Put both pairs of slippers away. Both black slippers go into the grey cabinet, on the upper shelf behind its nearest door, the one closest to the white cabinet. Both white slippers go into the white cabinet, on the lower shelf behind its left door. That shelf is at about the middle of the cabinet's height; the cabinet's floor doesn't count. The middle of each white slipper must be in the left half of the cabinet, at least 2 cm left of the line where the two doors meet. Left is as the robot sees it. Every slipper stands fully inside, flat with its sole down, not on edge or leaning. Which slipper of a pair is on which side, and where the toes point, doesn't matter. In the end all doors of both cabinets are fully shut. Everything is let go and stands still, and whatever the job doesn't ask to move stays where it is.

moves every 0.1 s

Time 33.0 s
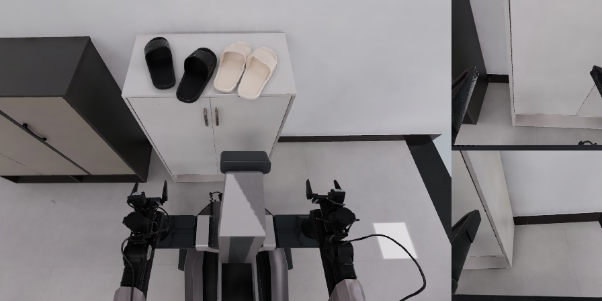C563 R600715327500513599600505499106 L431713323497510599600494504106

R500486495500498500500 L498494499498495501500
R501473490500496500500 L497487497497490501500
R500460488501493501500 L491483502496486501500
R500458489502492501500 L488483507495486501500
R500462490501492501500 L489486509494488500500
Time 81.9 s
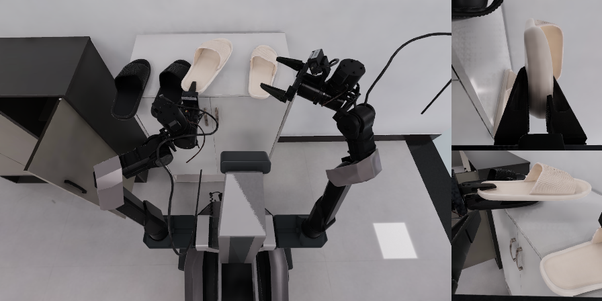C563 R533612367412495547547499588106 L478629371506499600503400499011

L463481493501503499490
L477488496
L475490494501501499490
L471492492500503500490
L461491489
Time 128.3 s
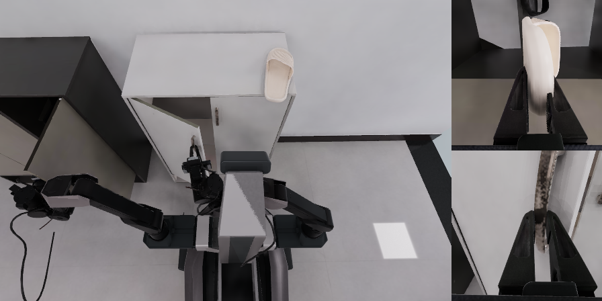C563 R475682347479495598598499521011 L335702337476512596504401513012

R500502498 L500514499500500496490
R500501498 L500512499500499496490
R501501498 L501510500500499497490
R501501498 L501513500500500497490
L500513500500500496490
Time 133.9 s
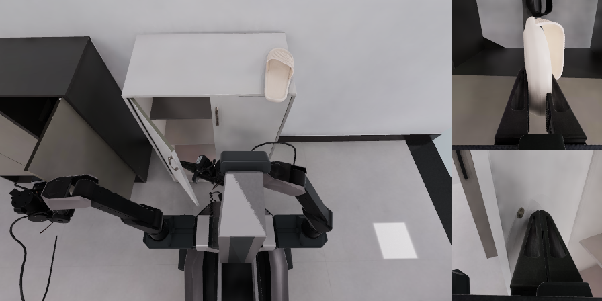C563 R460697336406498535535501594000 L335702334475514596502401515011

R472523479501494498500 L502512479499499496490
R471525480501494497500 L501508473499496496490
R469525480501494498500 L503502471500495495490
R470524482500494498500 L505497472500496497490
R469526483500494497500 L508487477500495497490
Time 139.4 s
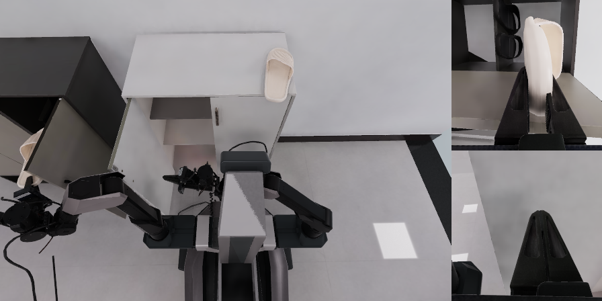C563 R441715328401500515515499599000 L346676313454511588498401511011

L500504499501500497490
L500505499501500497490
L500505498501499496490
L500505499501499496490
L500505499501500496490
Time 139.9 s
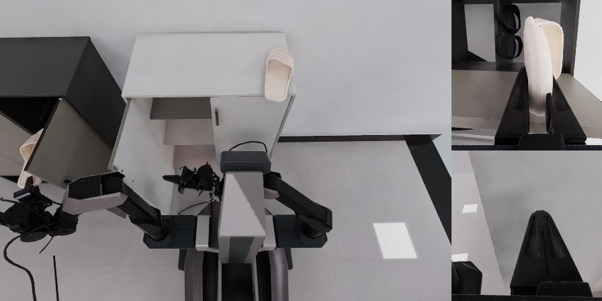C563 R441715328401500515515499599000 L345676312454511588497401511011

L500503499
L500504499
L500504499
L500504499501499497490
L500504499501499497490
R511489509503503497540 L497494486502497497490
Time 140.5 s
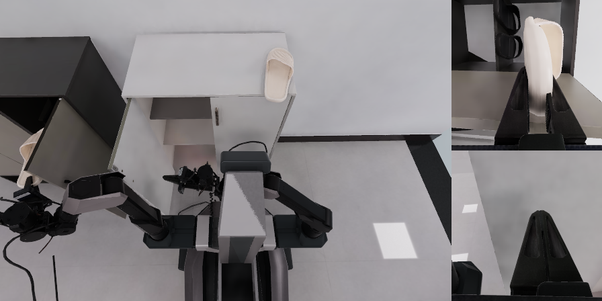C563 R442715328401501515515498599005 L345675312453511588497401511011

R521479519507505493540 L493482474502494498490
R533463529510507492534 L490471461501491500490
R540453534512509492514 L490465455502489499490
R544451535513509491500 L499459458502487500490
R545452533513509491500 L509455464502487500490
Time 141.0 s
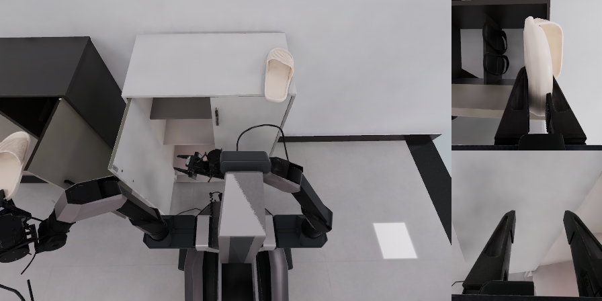C563 R457702342405515528524476594043 L343658295440509579496400508011

R547453532513510492500 L526457486502489499490
R548454530513510492500 L539459504502491500490
R542461524511508493500 L538471519502495498490
R535466519509507494500 L531483523
R531470517509506495500 L525491523503499497490
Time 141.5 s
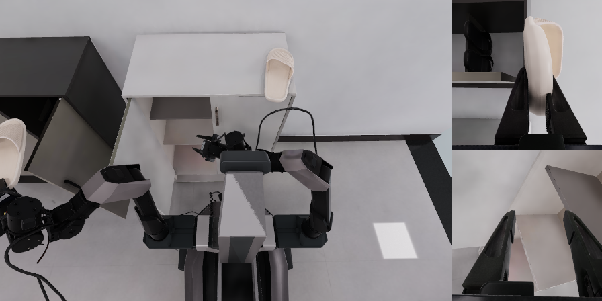C563 R475687353412521542530455584043 L357643298432507573497400507011

R522479512506504497500 L517495516503499497490
R523479512506505497500 L518497519502501497490
R526478512508506495500 L519498522503502496490
R530473514509507495500 L523497528502503497490
R523477510507505497500 L517499521501502498490
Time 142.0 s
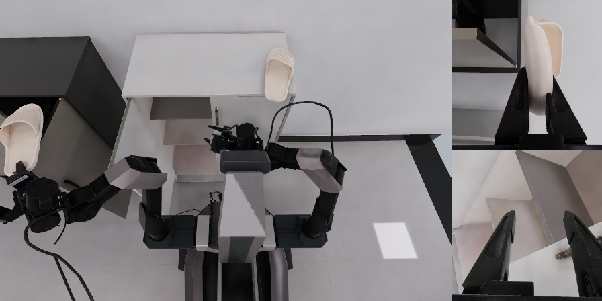C563 R487678360419523553532441574043 L368640310435508575497400507011

R523478509507505497500 L517500520502502497490
R526478510508506495500 L519499523503503496490
R530476511509508495500 L523499529502505497490
R522478508507506498500 L518500521501504498490
R522479506506505497500 L518501520502504497490
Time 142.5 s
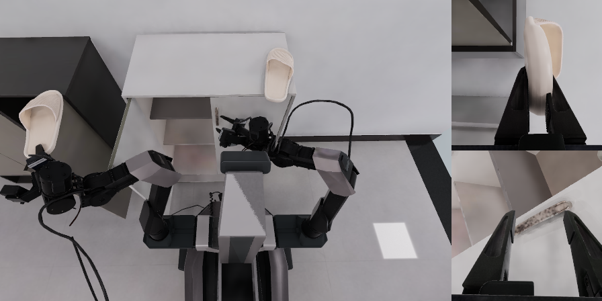C563 R498669364426522564533429563043 L378638322440508580497400507011

R525480507508506495500 L520501523502505497490
R529478508509507495500 L525501528502507497490
R522481505506505497500 L519500521501505497490
R522482504506505497500 L519501519501505497490
R524481504508506495500 L522501522502507496490
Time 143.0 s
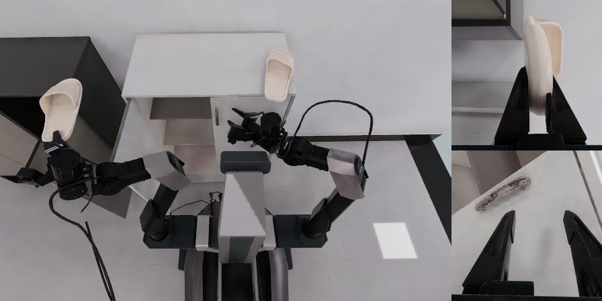C563 R509662367434520573531419550043 L387637333448508585497400507011

R527481504509507494500 L527502526502509497490
R520483502506505497500 L521502519501507498490
R519484501506505497500 L523502517501508497490
R522484501508506495500 L525503518502509496490
R525484500508507494500 L532503522501511497490
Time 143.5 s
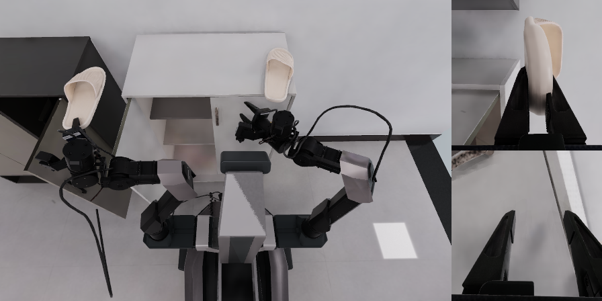C563 R518655369443516580527411538043 L397636342459506591497400505011

R519486499506505497500 L524503516500508498490
R517488496506505497500 L526502513500510496490
R519489495507507494500 L529502513500511496490
R520488493508507493500 L536502516500514497490
R512490494505503497500 L525503511500510497490
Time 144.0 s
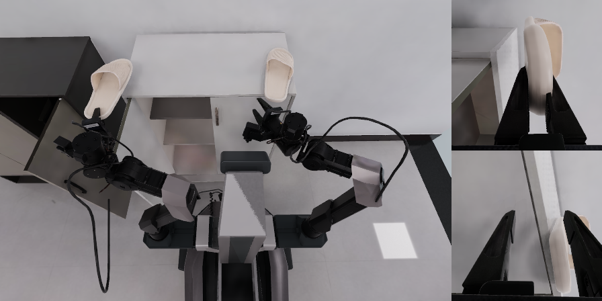C563 R529649368455511588521405522043 L413635351477505597499400505011

R514492493505504496500 L526504508499512497490
R519493493507508492500 L529504508499513497490
R518494493507507493500 L532503508498514497490
R520494494507507494500 L536503506498516498490
R524498496507510491500 L538502504498518498490
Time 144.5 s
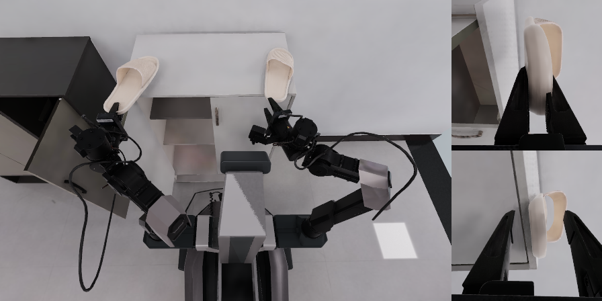C563 R538646366468505595510401508043 L426634355498505600500400505011

R519499497505508493500 L532504503497515498490
R516501499505506495500 L532504500497515499490
R518502501505507493500 L537505499497519499490
R515503501503506495500 L530505499497516498490
R508501501501503499500 L529506496496515499490
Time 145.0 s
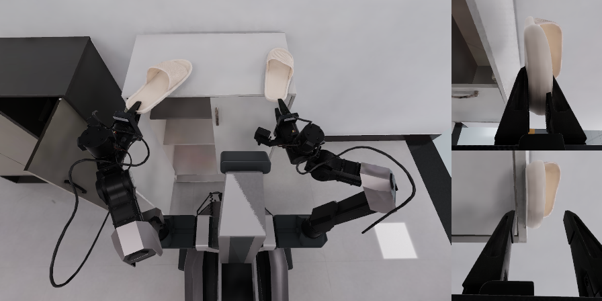C563 R546646366478500598500400500043 L442632354523504597502400504011

R502500500 L532507494496517501490
L529507494496516500490
L528508492496515500490
L531510489495517502490
L529510489495516502490
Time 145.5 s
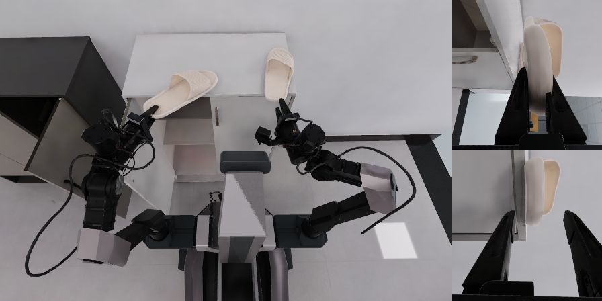C563 R546646366479500598500400500043 L456633351546507588504400506011

L525513486495515503490
L528518482495517505490
L524517484495515504490
L519525484493512506490
L515534483492510509490
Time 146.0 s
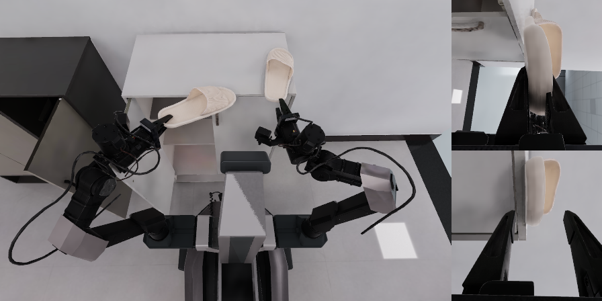C563 R546646366479500598500400500043 L465639345561515578512401510011

L516538478491512510490
L509540482492508511490
L502542486492504512490
L498546488492502513490
L499534490494503509490
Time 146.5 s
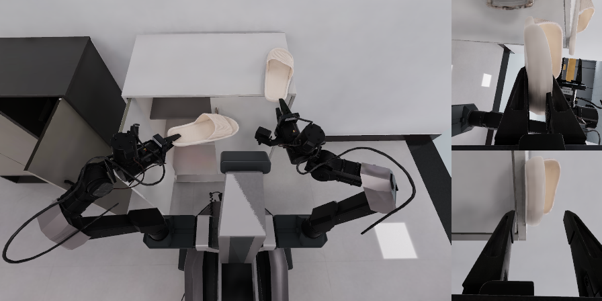C563 R546646366479500598500400500043 L468656339562533571528406519011

L497534492494500509490
L493538495494497510490
L494546492493499512490
L494535494494499510490
L493534496494497510490
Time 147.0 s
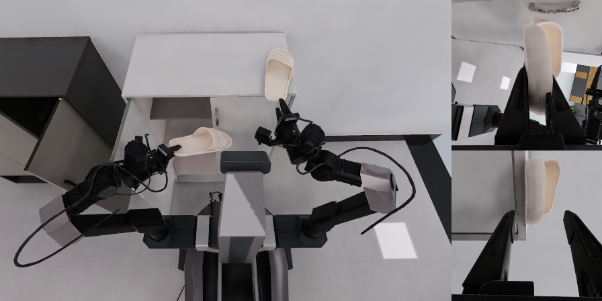C563 R546646366479500598500400500043 L465670338553545572537412528011

L491537499494494510490
L490545499494494511490
L493534498495497509490
L492531500496494508490
L490535504496490508490
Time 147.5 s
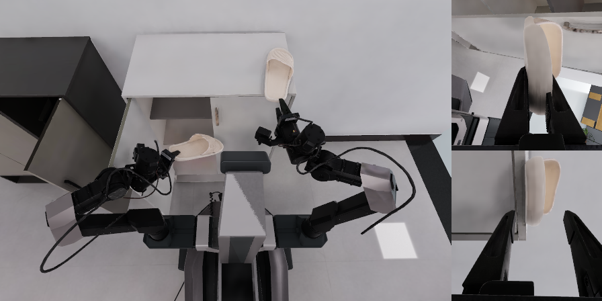C563 R546646366479500598500400500043 L461684339539554574542418539011

L490543503495491510490
L490545506495490510490
L491544509496487509490
L491542510496488509490
L494541511496489508490
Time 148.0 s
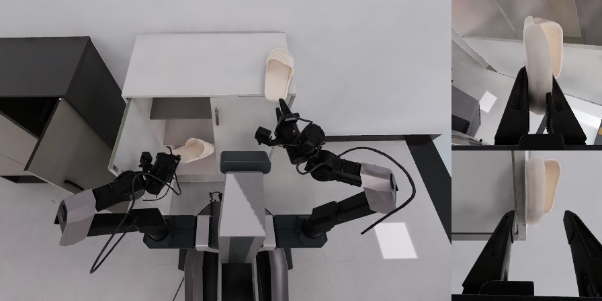C563 R546646366479500598500400500043 L458701344519560578540423550011

L495540515498487506490
L495540515498487506490
L496540516498487505490
L497539519499487505490
L498538520500487504490
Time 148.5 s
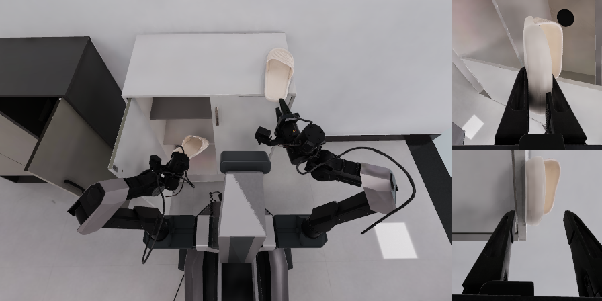C563 R546646366479500598500400500043 L458714353501559581529422556011

L498539520500488504490
L499537520501488504490
L499537521501487504490
L499537521502488503490
L498536522503488503490
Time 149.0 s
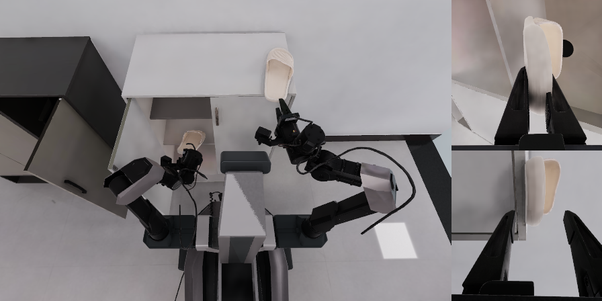C563 R546646366479500598500400500043 L459730367481552583515417554011

L496533518502489503490
L495532519504488502490
L493531522506486502490
L494524515504490503490
L492524515504489503490
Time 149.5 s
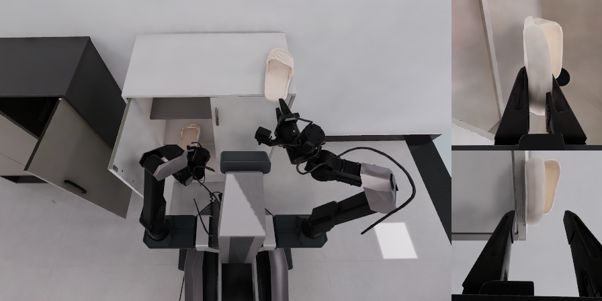C563 R546646366479500598500400500043 L458741377464542583503411546011

L489522520508486502490
L487526523509484503490
L485528521508484504490
L486525522507487503490
L487521521505490503490
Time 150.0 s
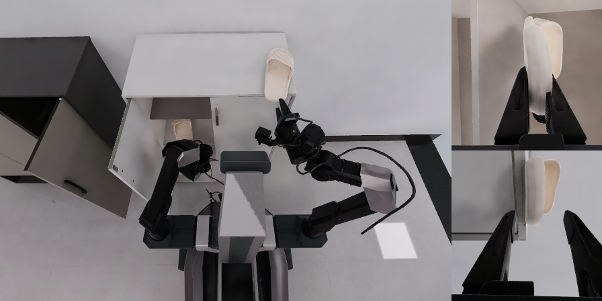C563 R546646366479500598500400500043 L453749388445527579494404529011

L491515512501494503490
L492512510499497502490
L493510510498499502490
L493511510498499502490
L494511508497499502490
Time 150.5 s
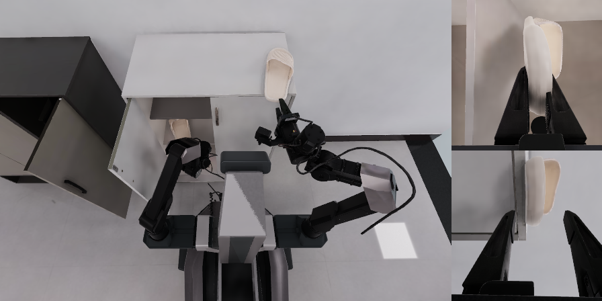C563 R546646366479500598500400500043 L449753395439523576493403524011

L496508505497500502490
L497509502497500502490
L498511501497500502490
L498513501497501502490
L498513500496501503490
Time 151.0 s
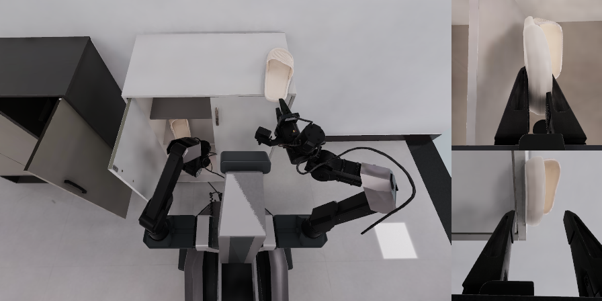C563 R546646366479500598500400500043 L449756397439523576493403523011

L498510499496500503490
L498507499497500502490
L498505498497500502490
L498505498497500502490
L498504498497500502490
L498504498496500502490
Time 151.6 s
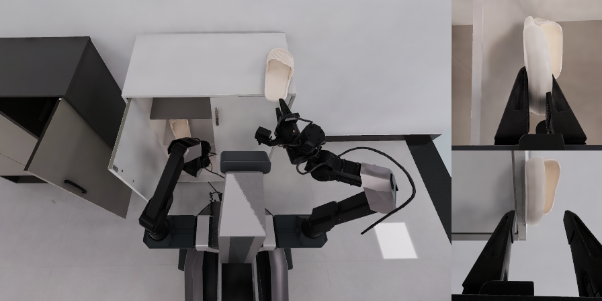C563 R546646366479500598500400500043 L449757397439523576493403524011

L498504497496500502490
L498504498497501502490
L498504498497501502490
L498504498497500502490
L498505497496500503490
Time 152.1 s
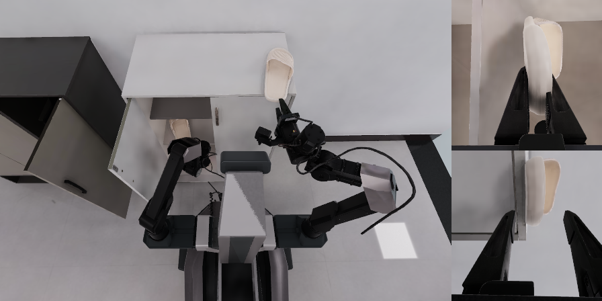C563 R546646366479500598500400500043 L449757397439523576493403523011

L498505497496501503490
L498505497496500502490
L498505497497500502490
L498505497496501503490
L499504498497500502490
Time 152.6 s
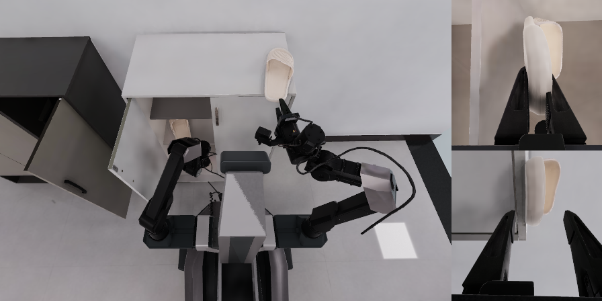C563 R546646366479500598500400500043 L449757397439523576493403523011

L499505497496500502490
L498505497496500503490
L498503497497500502490
L498503497497500502490
L499504497497501503490
L498504497497501502490
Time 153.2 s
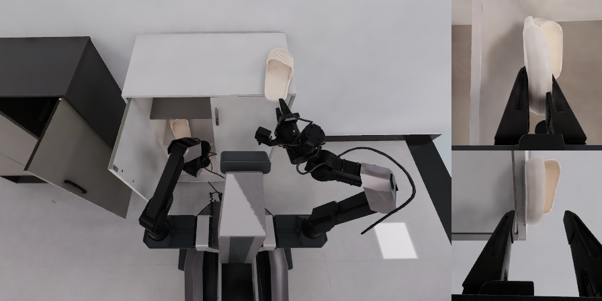C563 R546646366479500598500400500043 L449757397439523576493403523011

L498505497496500502490
L499505497496500502490
L499504498496501502490
L499503498497501502490
L499503498497500502490
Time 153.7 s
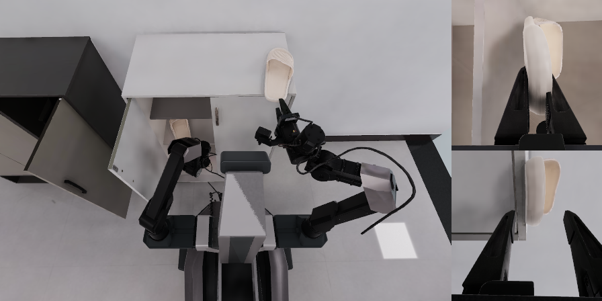C563 R546646366479500598500400500043 L449757397439523576493403524011

L498503498497500502490
L499503498496501503490
L499503497497501503490
L499503497497500502490
L498504497497500502490
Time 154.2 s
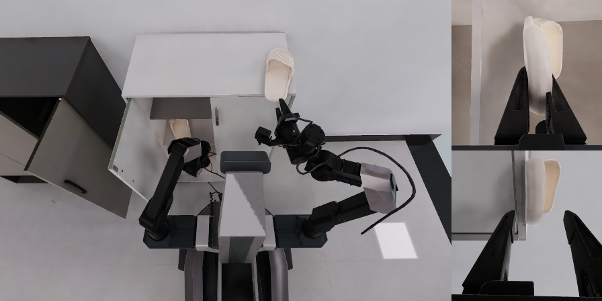C563 R546646366479500598500400500043 L449757397439523576493403523011

L498505497496500502490
L498504498497500502490
L499504498496501502490
L499503498497501502490
L499503498497500502490
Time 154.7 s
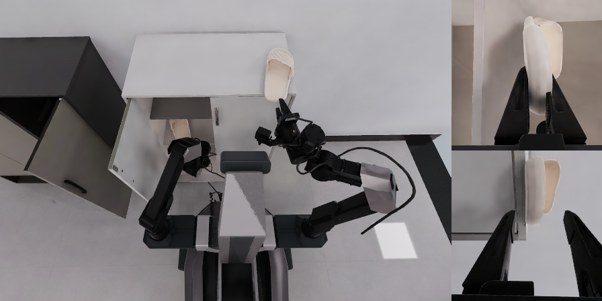C563 R546646366479500598500400500043 L449757397439523576493403524011

R498501511 L498506498497500502516
R496501521 L499510498496501503516
R496502529 L499518496496501502540
R495503531 L499527494494500501536
R498503521499502499460 L499532492493500501523
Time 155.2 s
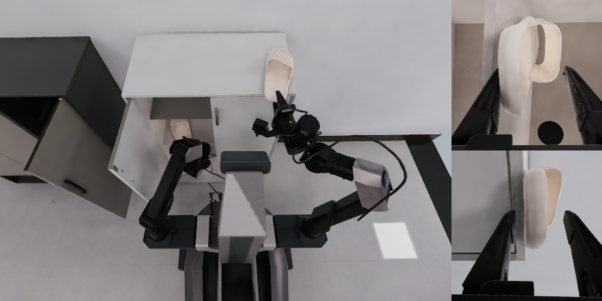C563 R544647375479500598500400500037 L449761397439524576491403523056

R500503510499502499460 L500531492493501502506
R500491501500500500470 L500531492493501502500
R501479497500500501488 L500531492493501501500
R501481498501500501490 L500522494494502502500
R501486498502500502491 L499514495494502503500
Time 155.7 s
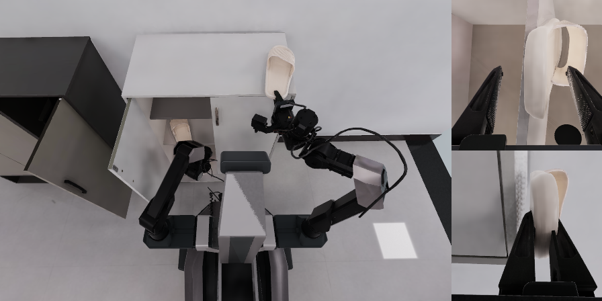C563 R544644376480502598498400502011 L449771395439527575489404525059

R501494499501500502491 L505505489495501503500
R501495499 L511501481495501503500
R501495500 L515500478495502503500
R501495500 L512499480495502503500
R501495500 L508501483495501503500
